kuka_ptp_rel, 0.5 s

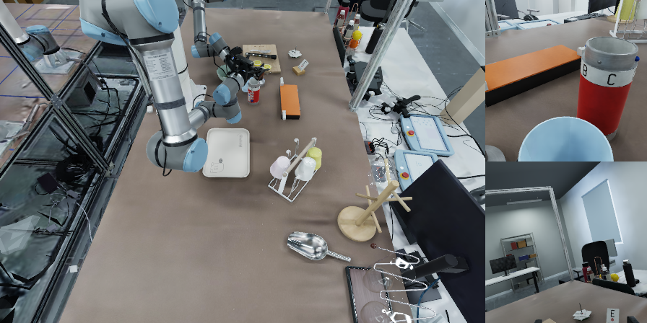R joints 22 -66 91 15 79 -334, 416 -38 301, 46 89 -1, 87 -45 -20, 81. L joints -8 -106 -90 -167 -57 329, 366 116 67, 65 -56 -52, -65 -76 0, 74. Camera 413 -1138 1000, -3 58 -81, 100 6 0

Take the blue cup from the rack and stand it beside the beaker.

R: PTP_REL {A1 0.24, A2 -0.33, A3 1.35, A4 -1.15, A5 0.20, A6 0.16}
R: GRIP(87.6)
L: GRIP(35.0)
